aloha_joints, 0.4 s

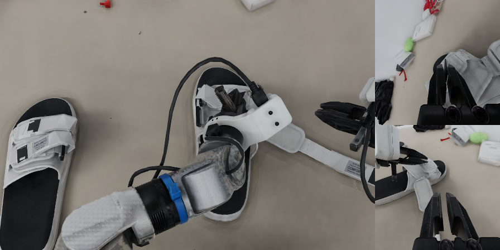R joints -38 -50 0 26 24 22 66, 373 -203 90, 59 70 -41, 76 -65 -1, 8. L joints -79 9 -69 25 -41 47 26, 420 -79 74, 86 -29 -41, -50 -49 -71, 2. Camera 83 28 661, 45 -4 -89, -8 -100 0
[-1.386, 0.159, -1.211, 0.440, -0.720, 0.818, 0.460, 0.03, -0.659, -0.871, -0.005, 0.458, 0.415, 0.384, 1.152, 0.10]

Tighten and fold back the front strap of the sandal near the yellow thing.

[-1.403, 0.082, -1.180, 0.565, -0.720, 0.831, 0.485, 0.00, -0.659, -0.871, -0.005, 0.458, 0.415, 0.384, 1.152, 0.10]
